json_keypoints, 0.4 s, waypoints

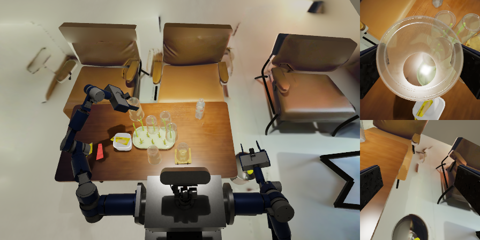R 392 -413 172, 92 -4 -38, 9 -95 31, 86. L 588 289 344, 28 -50 -82, -87 -49 -1, 73. Camera -138 11 1414, 50 0 -87, -1 -100 -1
{"right": {"points": [280.6, -408.4, 216.9, 386.8, -362.5, 155.2, 396.3, -462.9, 187.9]}, "left": {"points": [554.4, 349.3, 441.9, 548.0, 266.7, 343.5, 628.9, 311.9, 344.0]}}

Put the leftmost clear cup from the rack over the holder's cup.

{"right": {"points": [281.5, -406.5, 218.8, 387.6, -360.6, 156.9, 397.3, -460.9, 189.7]}, "left": {"points": [468.2, 227.6, 440.9, 465.3, 146.0, 342.2, 542.1, 192.4, 342.5]}}
